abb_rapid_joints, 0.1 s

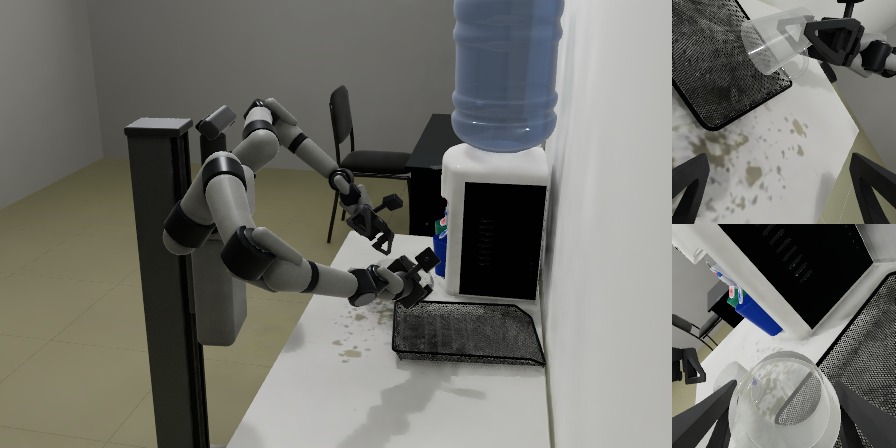R joints -56 57 -75 -109 97 -3 -21, 511 -7 157, 45 87 -18, 64 -46 -62, 60. L joints -45 100 -64 -123 94 12 -49, 399 190 163, 35 -89 -30, -56 -45 70, 89. Torso joints 485. Base. Camera 489 -1618 873, -10 93 -34, 99 11 0
T_ROB_R: MoveAbsJ [-55.7,56.6,-74.8,-108.5,96.7,-2.6,-20.7], vmax, fine, tool0;
T_ROB_R: g_MoveTo 60.1;
T_ROB_L: MoveAbsJ [-44.9,99.5,-64.3,-122.8,93.7,11.7,-49.0], vmax, fine, tool0;
T_ROB_L: g_MoveTo 89.4;
Set_torso [485.5];
Set_base [0.0,0.0,0.0];

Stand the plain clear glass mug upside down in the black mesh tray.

T_ROB_R: MoveAbsJ [-59.7,52.8,-74.5,-104.9,95.6,4.8,-15.7], vmax, fine, tool0;
T_ROB_R: g_MoveTo 53.1;
T_ROB_L: MoveAbsJ [-46.3,100.7,-62.5,-122.3,87.8,13.2,-48.5], vmax, fine, tool0;
T_ROB_L: g_MoveTo 90.0;
